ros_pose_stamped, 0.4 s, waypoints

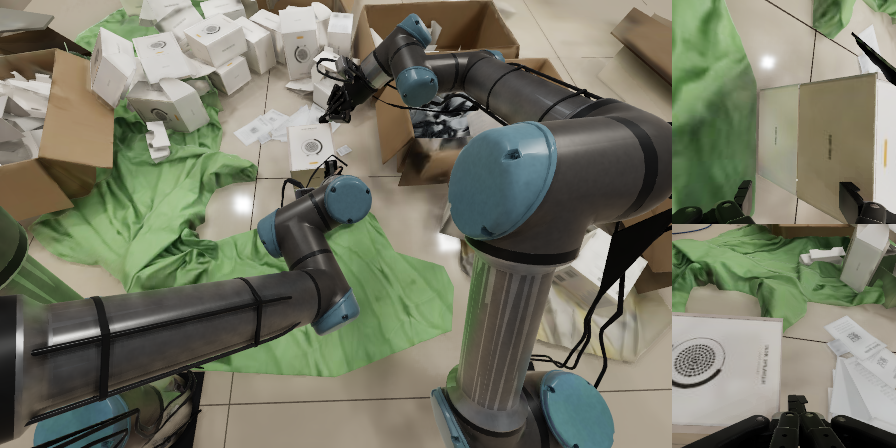R 698 9 167, -5 67 -74, 99 13 5, 0. L 495 -5 125, 61 8 -79, 78 11 62, 73. Camera 69 1 751, 46 -2 -89, -3 -100 1
right_pose: {position: {x: 0.6984, y: 0.0094, z: 0.1666}, orientation: {x: -0.608, y: -0.708, z: -0.255, w: 0.254}}
right_gripper: {position: 0.0000}
left_pose: {position: {x: 0.4949, y: -0.0050, z: 0.1247}, orientation: {x: 0.622, y: 0.712, z: 0.246, w: 0.214}}
left_gripper: {position: 0.0732}

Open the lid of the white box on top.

right_pose: {position: {x: 0.6967, y: 0.0095, z: 0.1662}, orientation: {x: -0.608, y: -0.707, z: -0.254, w: 0.255}}
left_pose: {position: {x: 0.4964, y: -0.0051, z: 0.1393}, orientation: {x: 0.623, y: 0.700, z: 0.262, w: 0.233}}
left_gripper: {position: 0.0736}
